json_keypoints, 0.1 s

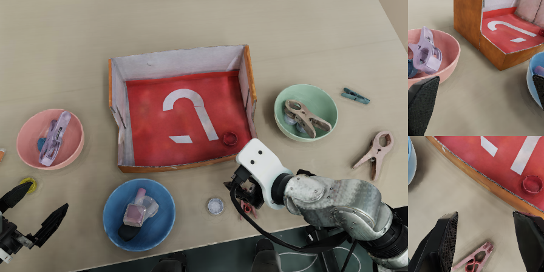R 261 -76 89, 50 53 -69, 70 -71 -4, 48. L 253 261 105, 78 -58 -23, -57 -81 12, 82. Camera 90 3 665, 41 -4 -91, -11 -99 0
{"right": {"points": [201.2, -139.4, 171.5, 237.5, -52.0, 90.4, 285.0, -100.3, 87.8]}, "left": {"points": [160.0, 330.6, 133.4, 224.2, 219.3, 111.6, 282.5, 302.0, 99.2]}}

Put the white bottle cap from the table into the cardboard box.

{"right": {"points": [159.4, -138.4, 170.6, 185.5, -48.9, 87.7, 239.1, -91.8, 86.7]}}
